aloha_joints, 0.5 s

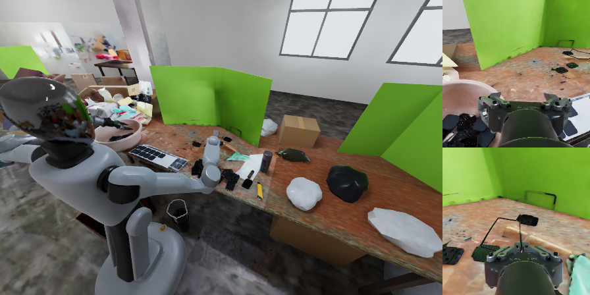R joints -2 51 -30 65 75 -31 14, 792 -268 97, 79 12 -60, 11 -99 -5, 4. L joints 102 -9 -75 -100 -72 34 24, 534 430 247, 74 -35 -57, -41 -91 3, 101. Camera -187 -651 904, 72 27 -63, 36 -93 1
[1.783, -0.154, -1.302, -1.747, -1.255, 0.588, 0.418, 1.00, -0.029, 0.884, -0.516, 1.139, 1.312, -0.536, 0.244, 0.04]

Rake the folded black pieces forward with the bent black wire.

[1.783, -0.154, -1.302, -1.747, -1.255, 0.588, 0.418, 1.00, 0.169, 1.124, -0.592, 0.615, 1.304, -0.513, 0.167, 0.00]
